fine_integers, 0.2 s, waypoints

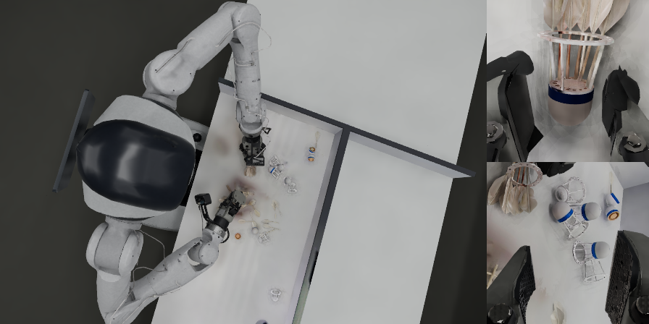R 267 -15 127, 21 92 -33, 54 17 82, 42. L 286 140 22, 20 -57 -80, -96 -28 -5, 38. Camera 298 -16 1462, -3 9 -100, 96 27 0
26664,-1541,12675,-8769,-22721,-17124,4242,28586,13983,2153,21350,-16362,7600,3758

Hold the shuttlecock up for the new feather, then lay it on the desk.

26648,-1556,12661,-8778,-22720,-17126,4316,28275,14731,3974,21316,-16331,7616,3844
